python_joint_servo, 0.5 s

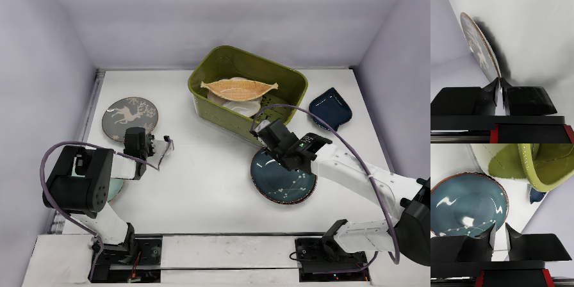R joints 41 78 55 -44 31 -12, 264 -203 121, 58 -17 -80, 56 -63 54, 23. L joints -4 97 28 31 -13 81, 381 342 23, 78 15 -61, -60 -11 -79, 7. Camera -108 43 854, 49 0 -87, -1 -100 0
right.servo_j([0.709, 1.358, 0.958, -0.766, 0.534, -0.216])
right.gripper.move(0.023)
left.servo_j([-0.078, 1.694, 0.494, 0.542, -0.227, 1.409])
left.gripper.move(0.007)

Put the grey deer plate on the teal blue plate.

right.servo_j([0.231, 1.235, 0.803, -0.432, -0.041, -0.854])
right.gripper.move(0.029)
left.servo_j([-0.078, 1.662, 0.495, 0.562, -0.246, 1.410])
left.gripper.move(0.000)
